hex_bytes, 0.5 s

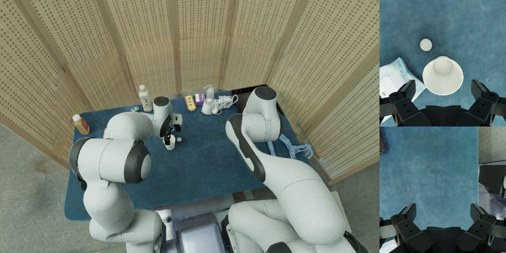R 235 857 467, -1 100 4, 8 4 -100, 85. L -136 1065 586, 0 100 0, 4 0 -100, 85. Camera 1185, -1 85 52, 100 1 0

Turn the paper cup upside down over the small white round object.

8008008008008008000047F87F89AE800800800000
